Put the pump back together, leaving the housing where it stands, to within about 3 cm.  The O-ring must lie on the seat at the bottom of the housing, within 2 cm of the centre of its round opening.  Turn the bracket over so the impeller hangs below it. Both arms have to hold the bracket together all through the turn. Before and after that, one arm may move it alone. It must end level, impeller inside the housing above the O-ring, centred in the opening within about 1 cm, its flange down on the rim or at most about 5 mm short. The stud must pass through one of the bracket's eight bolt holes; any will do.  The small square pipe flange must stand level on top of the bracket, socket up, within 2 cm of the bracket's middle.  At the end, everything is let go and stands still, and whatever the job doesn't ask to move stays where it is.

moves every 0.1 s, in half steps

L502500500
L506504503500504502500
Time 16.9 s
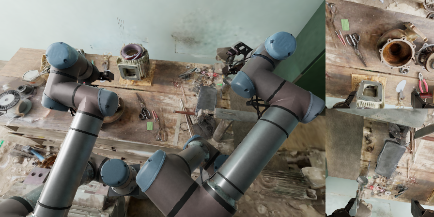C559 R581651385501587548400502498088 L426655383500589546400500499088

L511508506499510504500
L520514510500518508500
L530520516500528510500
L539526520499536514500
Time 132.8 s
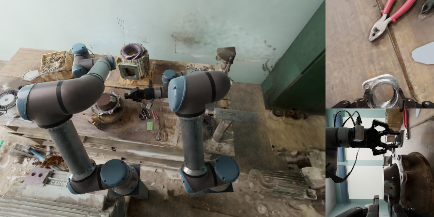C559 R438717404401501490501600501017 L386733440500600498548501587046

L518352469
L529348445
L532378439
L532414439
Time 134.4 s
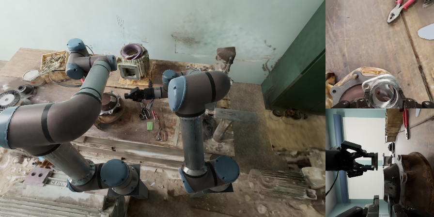C559 R438717404401501490501600501017 L397712418500600499548501587046

L525498456
L523498458
L519498467
L516498470
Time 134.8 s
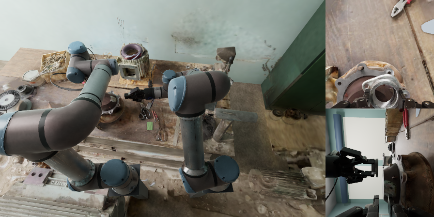C559 R438717404401501490501600501017 L400712413500600499548501587046

L516498472
L516498472
L516498472
L516498472
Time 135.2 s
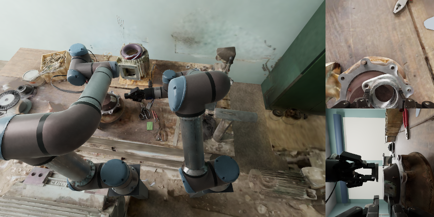C559 R438717404401501490501600501017 L402712410500600499548501587046

L513498474
L512498478
L510498480
L510496482
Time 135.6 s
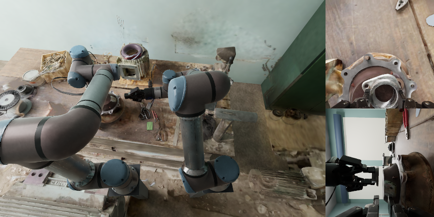C559 R438717404401501490501600501017 L403713407500600499548501587046

L509496483
L509496485
L509496487
L506496489
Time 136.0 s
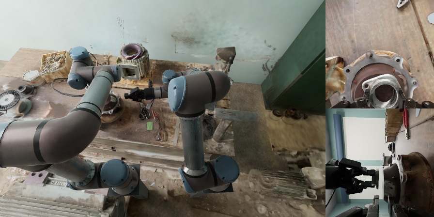C559 R438717404401501490501600501017 L404713405500600499548501587046

L506498489
L506498491
L506498491
L506496491
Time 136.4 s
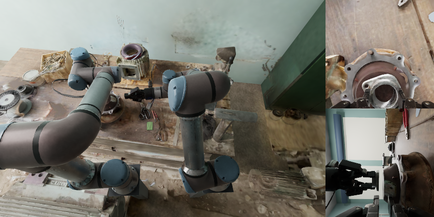C559 R438717404401501490501600501017 L405713404500600499548501587046

L503496493
L503496493
L503496493
L505496493
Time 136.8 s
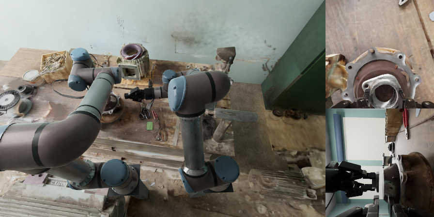C559 R438717404401501490501600501017 L405713403500600499548501587046

L505496493
L505496493
L503496493
L503496493
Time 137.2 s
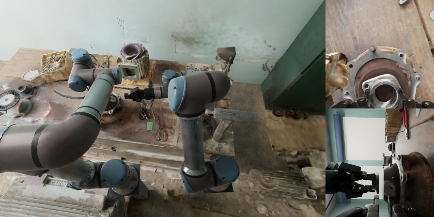C559 R438717404401501490501600501017 L406713402500600499548501587046

L503496494
L503496496
L502496498
hold
hold
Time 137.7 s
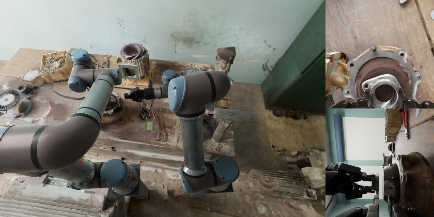C559 R438717404401501490501600501017 L406713401500600499548501587046

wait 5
L500504500
L500506500
L500510500
L500510500
L500512500
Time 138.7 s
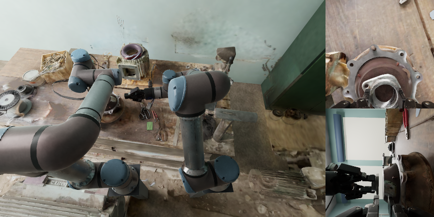C559 R438717404401501490501600501017 L406713401500600499548501587046

L500512500
L502512500
L502512500
L502512500
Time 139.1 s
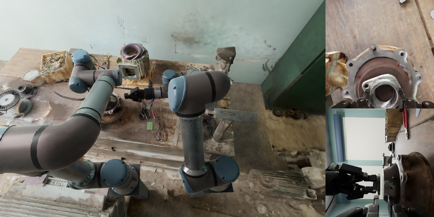C559 R438717404401501490501600501017 L406714401500600499548501587046

L502512500
L500512500
L500510500
L500510500
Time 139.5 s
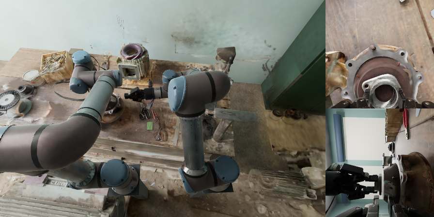C559 R438717404401501490501600501017 L406715401500600499548501587046

L500510500
L500508500500500500529
L500508500500500500529
L500506500500500500529
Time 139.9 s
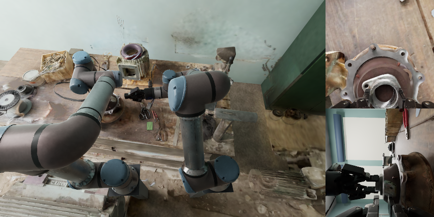C559 R438717404401501490501600501017 L406716401500600499548501587050

L500504500500500500529
L500504500500500500523
L500504500500500500508
hold
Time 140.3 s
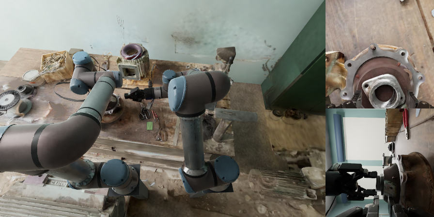C559 R438717404401501490501600501017 L406716401500600499548500587075

hold
hold
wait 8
L500458500
L500418500
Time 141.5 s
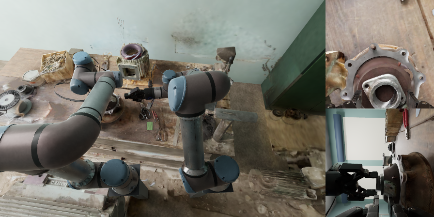C559 R438717404401501490501600501017 L406715401500600499548501587075

L488382488
L479360473
L464354456
L454354444
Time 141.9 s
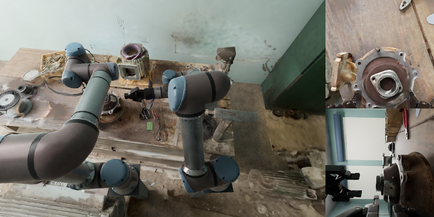C559 R438717404401501490501600501017 L404700399500600499548501587075

L460390454
L472424466
L483456480
L492476490
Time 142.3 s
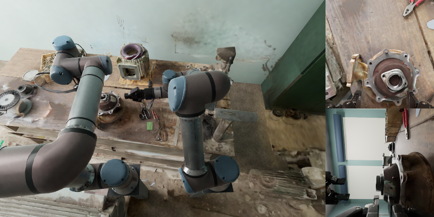C559 R438717404401501490501600501017 L401690394500600499548501587075

L495488495
L496492497
L498496500
hold
